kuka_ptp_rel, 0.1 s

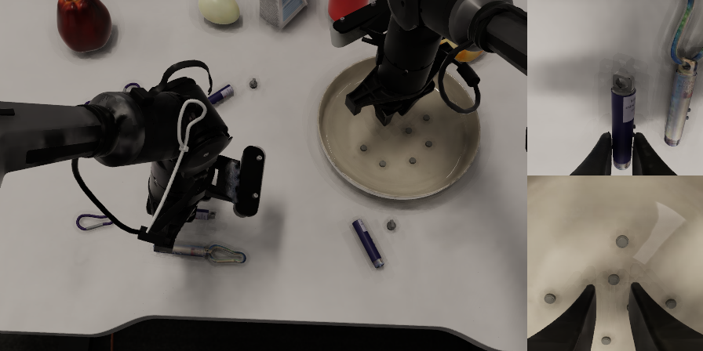R joints 25 129 -94 0 60 -10, 397 -129 38, -2 -1 -100, 56 -83 -1, 21. L joints -45 110 -60 14 52 42, 245 135 37, 0 22 -97, -100 6 1, 12. Camera -9 -8 715, 41 5 -91, 7 -100 -2

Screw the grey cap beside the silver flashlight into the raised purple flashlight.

R: GRIP(21.5)
L: PTP_REL {A1 0.14, A2 0.80, A3 0.78, A4 0.43, A5 -1.77, A6 -0.43}
L: GRIP(0.0)
